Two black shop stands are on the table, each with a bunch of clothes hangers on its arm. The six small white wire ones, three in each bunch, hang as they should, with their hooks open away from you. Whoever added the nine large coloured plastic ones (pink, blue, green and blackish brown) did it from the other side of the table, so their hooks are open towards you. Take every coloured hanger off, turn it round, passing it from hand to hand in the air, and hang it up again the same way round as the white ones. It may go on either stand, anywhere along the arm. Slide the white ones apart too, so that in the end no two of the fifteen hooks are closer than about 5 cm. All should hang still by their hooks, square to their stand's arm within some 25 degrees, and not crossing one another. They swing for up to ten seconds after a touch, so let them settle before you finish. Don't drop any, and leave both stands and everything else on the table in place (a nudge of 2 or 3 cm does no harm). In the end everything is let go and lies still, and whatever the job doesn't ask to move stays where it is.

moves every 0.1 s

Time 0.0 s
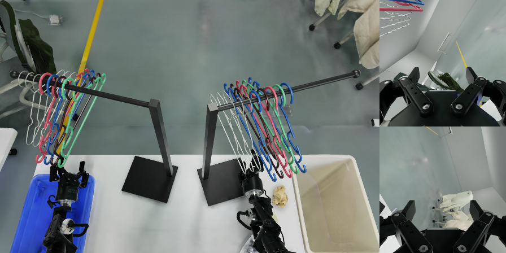C562 R558759356501518598533407516088e567712246 L385745351497494600448415493087e403709243

R502496497501499503500 L502499497499500497500
R504493494501498505500 L505498494498501495500
R510487488502497510492 L507498487495502490500
R514481483503496513492 L508497482493502487500
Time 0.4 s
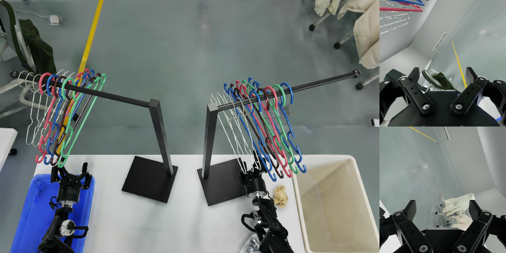C562 R558755353495515599543411515084e574712242 L389744348498499600438421498087e396707236

R518478480503496515488 L511496479492503485494
R518478479503496515493 L511496478492503484494
R517477479503495515490 L512496478492503484493
R517477479503495516493 L512496478491503485500
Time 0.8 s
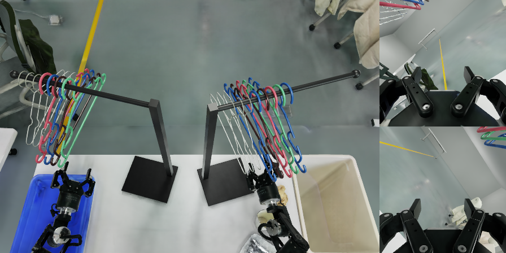C562 R564745346486507599561422515071e587710233 L395742340503510599421439509080e387702225

R517477479503495516490e521497475 L513496478491503485500
R516478479503495515493e518496476 L513495479492502484500e488490478
R517478479503496516490 L513496479491502484495e490490479
R516478479503495515493 L515498478491503484495
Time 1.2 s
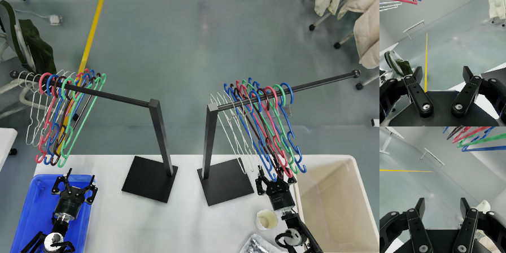C562 R570735338478498597577438516059e594708224 L401740333511520597410461518077e382697217

R515477480504495515490 L514497478491503485494
R515477480504495515493 L513497479491503485500
R515477480503495515490 L514496479492503484500
R515478480503495515493 L514496479492503484500
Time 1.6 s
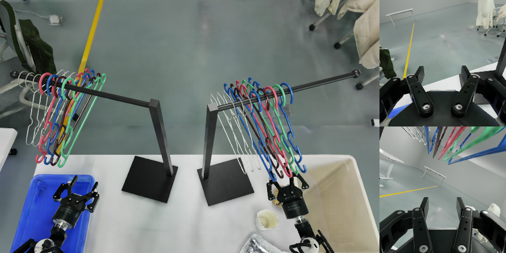C562 R575725330472487595588457520048e599704217 L407738325521528594404486525072e378692212

R515477480503495515489 L514497479491503485495
R514477480503495515493 L514496479491503485495
R514477480504495515490 L515496479491503485494
R514478480504495515493 L514496479491502485500
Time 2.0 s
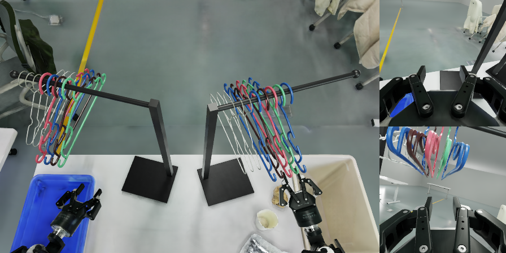C562 R581715322470474592594478524036e603701212 L414736317531533589405512529066e376686208

R514478480504495515490e502500484 L514496479491502484495
R513477481504495515493e499503482 L515497479490503484500
R512481482504496515491 L514497479490503485500
R510483484504496513494 L514495480491503485500
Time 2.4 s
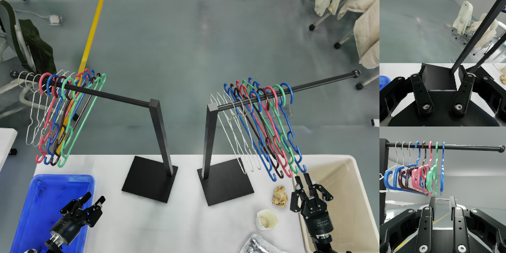C562 R586706315471462588595497530025e603701207 L420734309543536583412537529063e375681204

R505491491502498507500 L515496479491503484495
R501498497e494508492 L515496479491503484495
Re493510493 L514496479491503485494
L514496480491503485500
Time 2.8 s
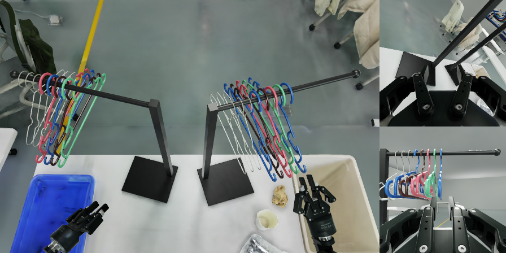C562 R587704314471460587595500531023e602703205 L426732302553535577423558527057e374678202

L515496480490503484500
L515495480490503484500
L515495480491503485495
Re494507496 L515495480491502485495
